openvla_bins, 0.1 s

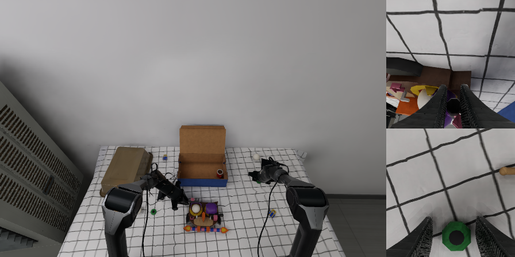R 368 284 1004, 7 42 90, 97 19 -16, 41. L -37 362 889, 60 64 47, 5 -62 78, 13. Camera 936, 0 -69 -73

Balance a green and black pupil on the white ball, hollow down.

128 128 128 128 128 128 84 128 128 128 128 128 128 17
